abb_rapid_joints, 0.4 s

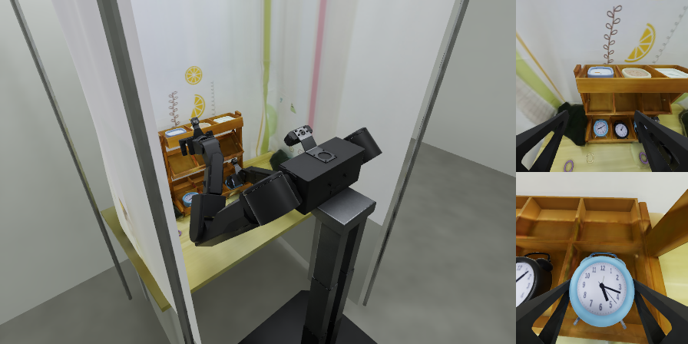R joints -40 -1 15 -38 -12 -11 31, 771 -151 45, 72 -1 -69, -3 -100 -2, 87. L joints 43 -10 -29 103 10 26 -67, 693 111 418, 95 -11 -30, -11 -99 1, 99. Torso joints 40. Base. Camera -352 649 1045, 63 -54 -56, -65 -76 0
T_ROB_R: MoveAbsJ [-39.6,-1.1,14.7,-38.4,-12.2,-11.4,30.9], vmax, fine, tool0;
T_ROB_R: g_MoveTo 87.2;
T_ROB_L: MoveAbsJ [42.9,-10.1,-28.8,102.9,10.5,26.3,-66.7], vmax, fine, tool0;
T_ROB_L: g_MoveTo 98.6;
Set_torso [40.0];
Set_base [0.0,0.0,0.0];

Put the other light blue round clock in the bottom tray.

T_ROB_R: MoveAbsJ [-39.7,-1.1,14.7,-38.0,-12.2,-11.4,30.8], vmax, fine, tool0;
T_ROB_R: g_MoveTo 72.7;
T_ROB_L: g_MoveTo 100.0;
